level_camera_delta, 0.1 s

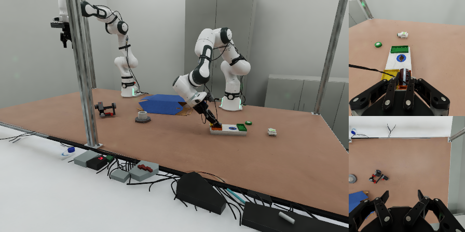R -778 7 1584, -8 100 0, -89 -7 46, 89. L 253 426 1119, 70 71 -9, -12 0 -99, 31. Camera 487, 0 32 95, 100 0 0

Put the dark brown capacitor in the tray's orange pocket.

R500500500 L499502498499499500469
